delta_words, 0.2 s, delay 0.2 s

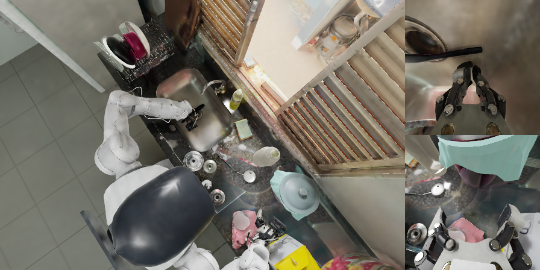R 329 1085 -195, 51 58 64, 78 1 -63, 120. L -143 1345 385, -12 98 16, -83 0 -56, 0. Camera 1222, 0 98 19, 100 0 0

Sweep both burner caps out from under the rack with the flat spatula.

L right 1 down 4 near 3 tipaway 0
